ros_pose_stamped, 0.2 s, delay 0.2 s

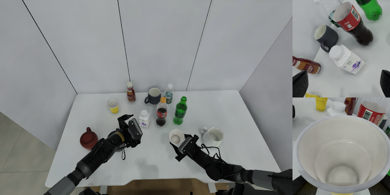R 241 -74 128, 74 56 -37, 66 -72 24, 58. L 286 125 199, 72 -44 -54, -70 -42 -58, 93. Camera -63 68 844, 63 0 -78, -2 -100 -2
right_pose: {position: {x: 0.2412, y: -0.0742, z: 0.1280}, orientation: {x: -0.743, y: -0.361, z: -0.552, w: 0.109}}
right_gripper: {position: 0.0576}
left_pose: {position: {x: 0.2864, y: 0.1251, z: 0.1989}, orientation: {x: -0.693, y: 0.537, z: -0.478, w: 0.051}}
left_gripper: {position: 0.0927}

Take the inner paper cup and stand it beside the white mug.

right_pose: {position: {x: 0.2572, y: -0.1079, z: 0.1137}, orientation: {x: -0.789, y: -0.261, z: -0.549, w: 0.082}}
right_gripper: {position: 0.0556}
left_pose: {position: {x: 0.3354, y: 0.1557, z: 0.1661}, orientation: {x: -0.733, y: 0.448, z: -0.509, w: 0.050}}
left_gripper: {position: 0.0939}
